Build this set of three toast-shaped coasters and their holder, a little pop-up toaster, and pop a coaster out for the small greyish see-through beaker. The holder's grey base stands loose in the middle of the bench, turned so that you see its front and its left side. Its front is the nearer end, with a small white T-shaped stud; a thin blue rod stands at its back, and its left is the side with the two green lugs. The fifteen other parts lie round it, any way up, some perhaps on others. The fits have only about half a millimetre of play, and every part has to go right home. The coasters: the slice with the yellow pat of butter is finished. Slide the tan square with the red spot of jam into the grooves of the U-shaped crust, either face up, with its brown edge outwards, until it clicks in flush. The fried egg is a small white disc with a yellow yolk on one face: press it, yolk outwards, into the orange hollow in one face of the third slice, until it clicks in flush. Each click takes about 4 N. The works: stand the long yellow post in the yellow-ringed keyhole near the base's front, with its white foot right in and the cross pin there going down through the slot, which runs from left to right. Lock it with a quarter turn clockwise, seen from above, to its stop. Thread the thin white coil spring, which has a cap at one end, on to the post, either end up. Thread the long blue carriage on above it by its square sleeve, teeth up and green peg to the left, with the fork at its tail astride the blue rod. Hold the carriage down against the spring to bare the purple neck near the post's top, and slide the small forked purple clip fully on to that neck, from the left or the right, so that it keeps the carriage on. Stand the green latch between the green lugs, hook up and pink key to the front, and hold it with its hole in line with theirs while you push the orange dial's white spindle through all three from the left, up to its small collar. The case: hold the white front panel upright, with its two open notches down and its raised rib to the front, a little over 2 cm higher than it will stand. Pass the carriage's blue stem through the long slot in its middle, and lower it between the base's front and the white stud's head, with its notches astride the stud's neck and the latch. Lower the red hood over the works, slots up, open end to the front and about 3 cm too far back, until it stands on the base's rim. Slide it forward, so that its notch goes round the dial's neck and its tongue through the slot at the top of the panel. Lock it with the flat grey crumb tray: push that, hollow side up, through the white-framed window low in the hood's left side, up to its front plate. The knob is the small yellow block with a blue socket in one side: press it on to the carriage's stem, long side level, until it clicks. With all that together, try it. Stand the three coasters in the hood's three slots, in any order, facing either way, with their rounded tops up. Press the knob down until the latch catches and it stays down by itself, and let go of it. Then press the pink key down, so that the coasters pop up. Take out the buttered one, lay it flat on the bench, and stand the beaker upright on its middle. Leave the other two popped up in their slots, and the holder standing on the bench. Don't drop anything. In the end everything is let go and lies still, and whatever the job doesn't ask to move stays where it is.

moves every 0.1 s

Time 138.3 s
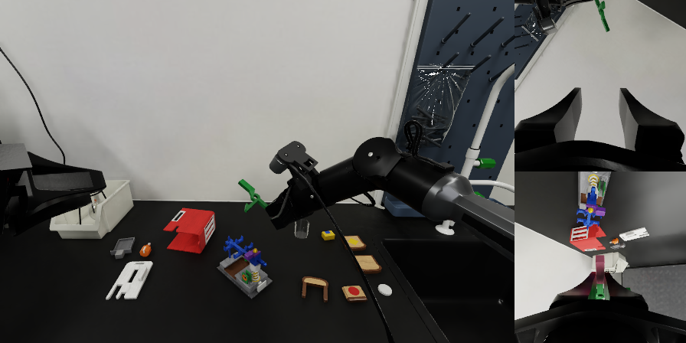C523 R503566352437559550443508418009 L454535314555521580429563532037

R448465475512481512492
R449465476512482512492
R449463476513483513492
R450462476513483514492
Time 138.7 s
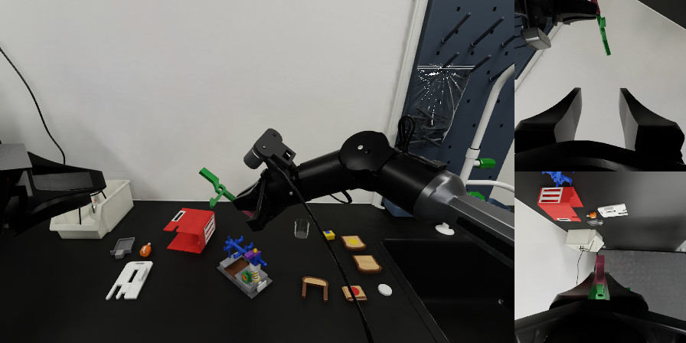C523 R488556342422547542461516409009 L454535314555521580429563532037

R452463477513483515492
R450462476512483515492
R448464475511484515492
R462478486505490511492
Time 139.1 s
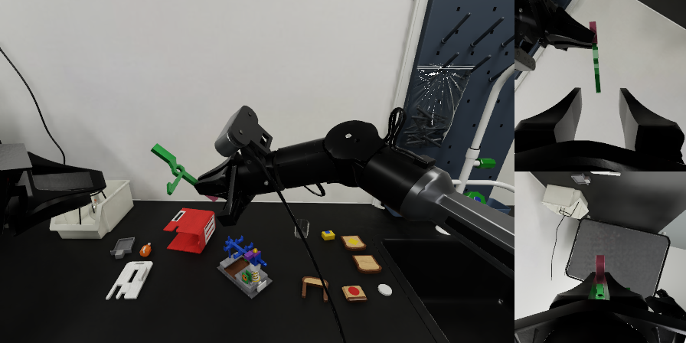C523 R475543332410531532477529407009 L454535314555521580429563532037

R477492496500495507492
R488500505497499505492
R492503507496500505492
R492503507495501504492
